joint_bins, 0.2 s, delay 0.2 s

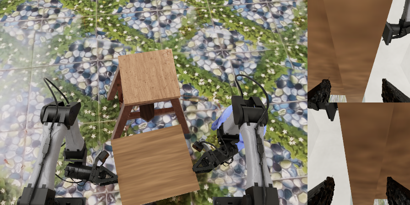R joints -4 185 86 -84 -57 -92, 149 -177 285, -47 88 2, -3 1 -100, 57. L joints -3 184 65 -54 83 80, 115 135 282, -18 -98 0, 4 0 100, 57. Camera -4 -7 1288, 41 -1 -91, 0 -100 1

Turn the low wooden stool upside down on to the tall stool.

128 128 128 129 128 128 0 129 129 127 127 126 130 0
